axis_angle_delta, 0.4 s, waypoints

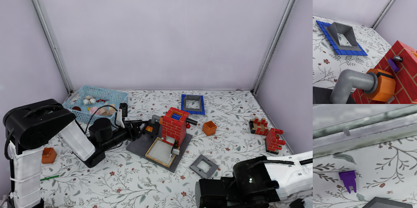R 66 -169 84, 37 1 -93, 19 98 8, 55. L 351 85 127, 65 -76 -6, -63 -57 53, 49. Camera -184 17 678, 77 1 -64, 1 -100 -1

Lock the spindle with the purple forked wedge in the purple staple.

right position: 0.0 -1.3 -0.5; rotation: -0.99 -0.02 0.10 4.7; gripper: 5.6
left position: 0.0 0.0 0.0; gripper: 5.0
